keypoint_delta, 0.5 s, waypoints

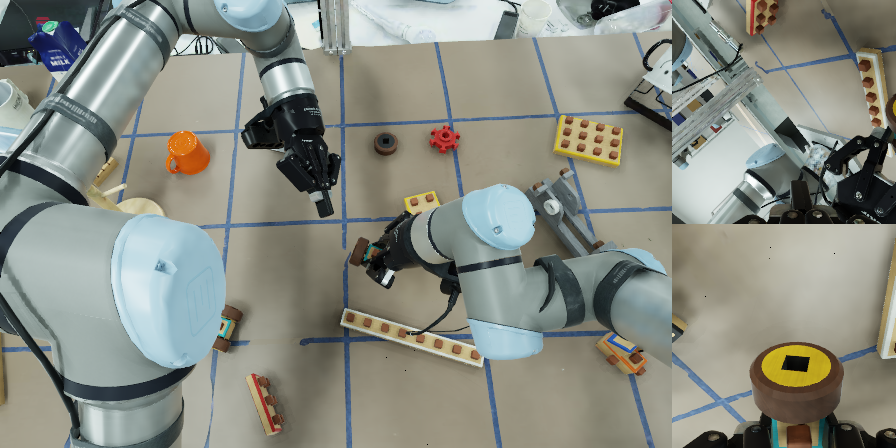R 27 717 265, -45 88 17, -41 -4 -91, 32. L -46 577 291, 27 35 -89, 56 70 45, 0. Camera 802, -5 91 42, 100 5 0

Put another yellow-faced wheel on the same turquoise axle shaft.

R516532518503512434545515487 L500500500503503502498496498
